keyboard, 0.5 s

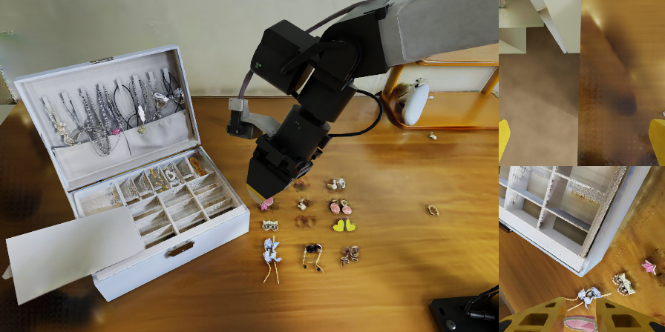R 35 362 302, -42 88 -23, 50 44 75, 20. L -493 149 346, -3 89 46, 100 -1 9, 94. Camera 453, 3 71 70, 100 -4 0

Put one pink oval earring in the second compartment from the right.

R> a24 r7 w7 i5 q15 j13 x20
